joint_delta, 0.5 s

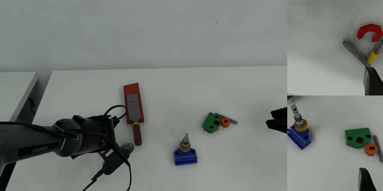R joints -22 83 -42 63 55 -112, 313 -258 161, 50 58 -64, 76 -65 0, 27. L joints -35 104 -53 53 39 60, 350 188 51, 45 30 -84, -66 75 -9, 15. Camera 25 29 580, 67 2 -74, -2 -100 -5

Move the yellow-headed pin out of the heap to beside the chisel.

R500500500500500500499 L521496529563484539499
